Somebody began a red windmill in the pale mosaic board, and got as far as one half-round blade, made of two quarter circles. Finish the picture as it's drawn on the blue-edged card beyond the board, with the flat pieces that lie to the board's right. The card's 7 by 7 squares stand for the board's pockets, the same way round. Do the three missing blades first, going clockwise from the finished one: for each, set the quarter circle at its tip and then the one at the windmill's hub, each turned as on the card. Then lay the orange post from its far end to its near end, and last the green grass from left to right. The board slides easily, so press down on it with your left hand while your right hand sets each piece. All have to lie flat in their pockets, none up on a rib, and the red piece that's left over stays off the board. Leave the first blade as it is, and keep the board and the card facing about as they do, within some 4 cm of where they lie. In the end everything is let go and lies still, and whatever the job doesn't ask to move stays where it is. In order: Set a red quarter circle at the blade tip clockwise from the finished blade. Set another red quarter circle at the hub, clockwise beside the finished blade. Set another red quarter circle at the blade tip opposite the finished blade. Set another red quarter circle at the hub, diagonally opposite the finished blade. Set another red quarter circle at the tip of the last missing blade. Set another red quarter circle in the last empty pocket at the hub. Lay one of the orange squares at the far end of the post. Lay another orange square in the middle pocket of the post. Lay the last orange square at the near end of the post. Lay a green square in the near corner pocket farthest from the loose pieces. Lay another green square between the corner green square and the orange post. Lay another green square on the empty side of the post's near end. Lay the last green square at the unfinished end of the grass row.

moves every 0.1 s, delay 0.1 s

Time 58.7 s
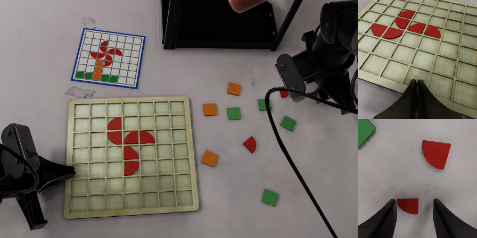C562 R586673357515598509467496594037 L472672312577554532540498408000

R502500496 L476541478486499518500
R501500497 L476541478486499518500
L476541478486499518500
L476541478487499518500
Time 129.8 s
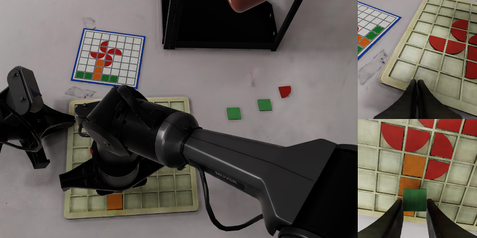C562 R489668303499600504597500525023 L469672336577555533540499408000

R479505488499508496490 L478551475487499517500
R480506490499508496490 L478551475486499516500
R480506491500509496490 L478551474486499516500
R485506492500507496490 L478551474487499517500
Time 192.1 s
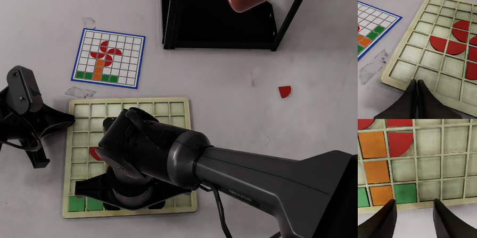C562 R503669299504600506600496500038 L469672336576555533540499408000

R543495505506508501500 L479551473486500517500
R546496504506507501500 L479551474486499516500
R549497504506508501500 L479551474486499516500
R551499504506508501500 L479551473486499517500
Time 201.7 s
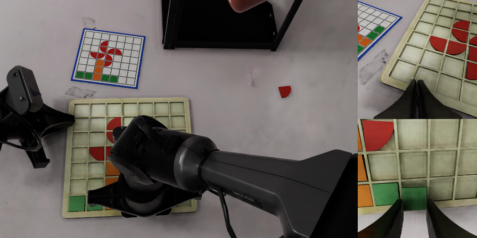C562 R504674296509600501599491506023 L469672336576555533540499408000

R502502502501501500490 L479551474486499517500
R502501502 L479552474486499517500
R502501502 L479551473487499516500
R502501502 L479551473486499517500
R502501502 L479551473486500517500
R502501502 L479551473486499516500
R502501502 L479551474486499516500
R502501501 L479551473486500517500
R502500501 L479551473486499517500
R501498503500502500490 L478551474486499516500
R500496504500504501490 L479552473486500517500
R498495506500503501490 L479551474486499517500
R496495508501503502490 L479551474486499516500
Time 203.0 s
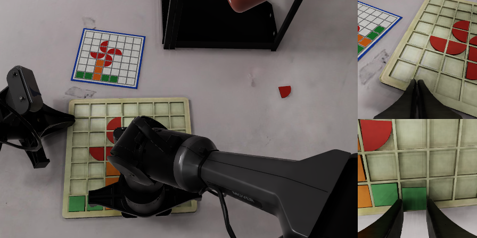C562 R504674296508600501600492505023 L469672336576555533540499408000

R496496508 L479551473486500516500
R495495509502502503490 L479551473486499517500
R494494510503502503490 L479551474486499517500
R493493512503502504490 L479551473486500517500
R492493514504502504490 L479551473486499516500
R492493513504501504490 L479551474486499516500
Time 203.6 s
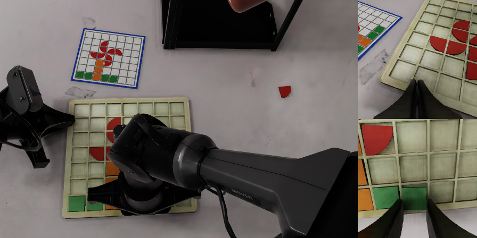C562 R504674298508600502600492504023 L469672336576555533540499409000

R493493512504501504490 L479551473486500517500
R493493511504501504490 L479551473486500517500
R493493511504501504490 L479551474486499516500
R493493511503501504490 L479551474486499517500
R493493510503501504490 L479551473486500517500
R493493510503501504490 L479552473486499516500
R493493510503501504490 L479551474487499516500
R497497503501500501516 L479551473486500517500
R500501496499499499516 L479551473486500517500
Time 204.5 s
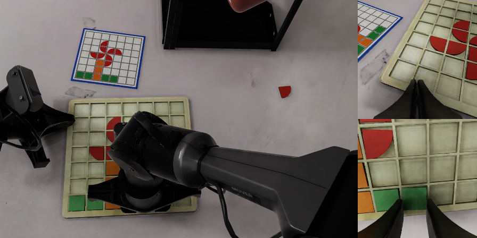C562 R504674298507600502600492504027 L469672336576555533541499409000

R501500496499499499510 L479552473486500516500
R507502491497499497500 L479552473486500516500
R508497490497499496500 L479551473486500517500
R509493491497500496500 L479551473486500517500
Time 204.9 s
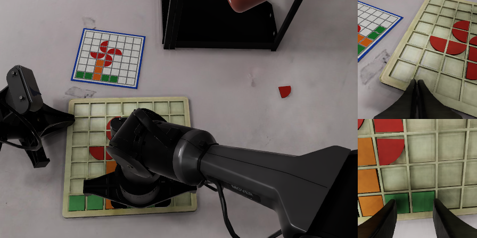C562 R501673300504600504600495504037 L469672336576555533541499409000

R516486492497500496500 L479551473486500516500
R524480493497499497500 L479551473486500516500
R534480493497499497500 L484539480490499513500
R541484492496499496500 L490526487493499509500
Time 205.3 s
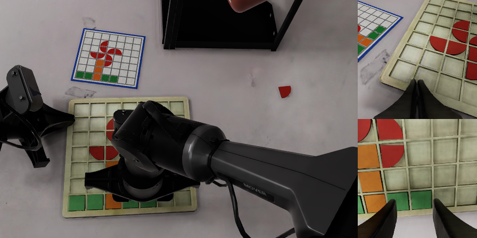C562 R504667302501600506600498503037 L469672336576555533541499409000

R543488491496499496500 L495516493496499505500
R534494489495499496500 L495516493496499505500
R537495489495498496500 L497507496497500503500
R543496489495498497500 L500496499499500501500
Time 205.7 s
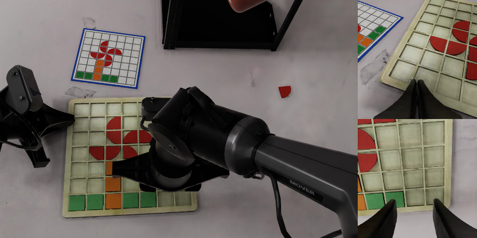C562 R513663304501600507600498503037 L469672336576555533541499409000

R548495490495499497500 L502489500500500499500
R550496491496499498500 L497483499502499500530
R549497492496498498500 L493476498504497499530
R546498492496498499500 L490475496504497499520
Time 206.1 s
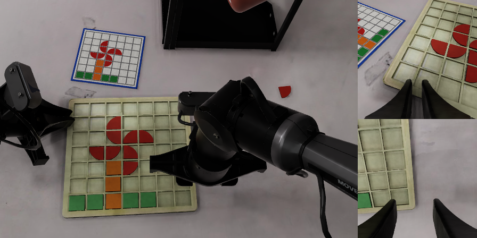C562 R528661306502600507600498502037 L468668337575555536543500410026

R531500490496498499500 L492483497502498500500
R526501489496498499500 L492483496503497500500
R523501489496498499500 L491482494503497500500
R524502489495499500500 L490482494503497500500
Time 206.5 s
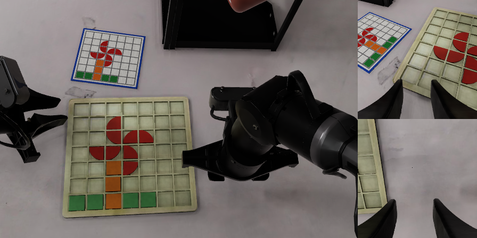C562 R537660308501600507600498503037 L465662336574554540546503411029

R521502488495499500500 L491483496503497500500
R516502487495499500500 L493488497503498500500
R512502487496498499500 L495490496
R510502487496498499500 L496492496502499500500
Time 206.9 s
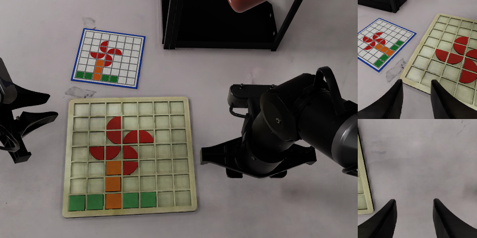C562 R542660309501600507600499503037 L462658335572553545549506413029

R510503487495499499500 L496491496
R510503487495499499500 L496491495502499500500
R510503486495499500500 L496491496
R509503486495499500500 L497492495502499500500
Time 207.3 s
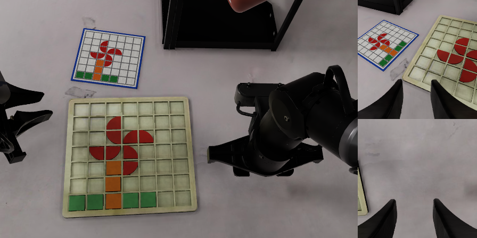C562 R545660309501600507600499503037 L460655334571552547551508414029

R506503486495499500500 L499494496
R503503486495499499500 L500497497
R502503485495499499500 L500498499
R502503485495499499500 L500498499
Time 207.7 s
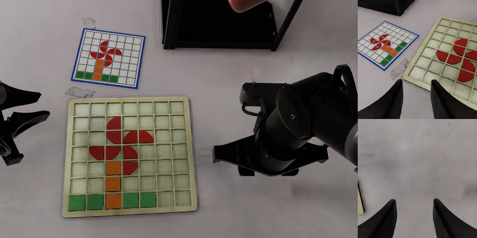C562 R546660310500600507600499503037 L460655333571552548551508415029

R501503485495499499500 L500498499
R501503485495499500500 L501498499
R501502487496499500500 L501498499
R500501490497499500500
R501501493
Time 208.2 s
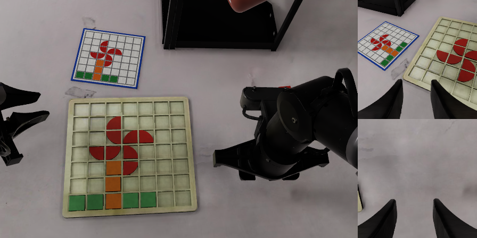C562 R547660307500600505600500503037 L460654333571552548551509415029

R500500496
R500500498
hold
hold
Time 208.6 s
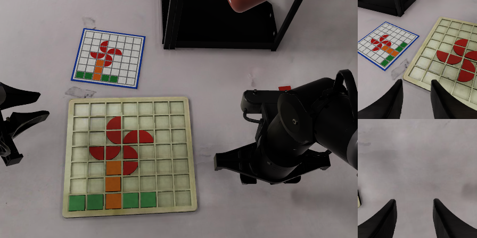C562 R547660306500600504600499503037 L460654333571552548551509415029

hold
hold
hold
hold
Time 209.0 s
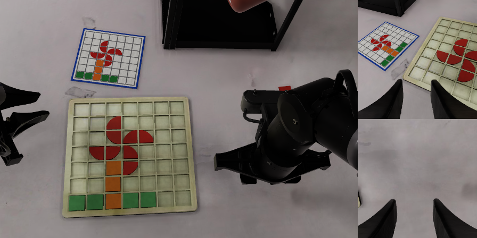C562 R547660306500600504600499503037 L460654333571552548551509415029

hold
hold
hold
hold
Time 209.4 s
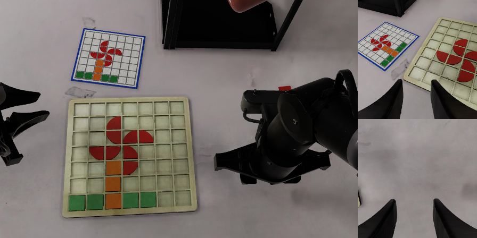C562 R547660306500600504600499503037 L460654333571551548551509415029

hold
hold
hold
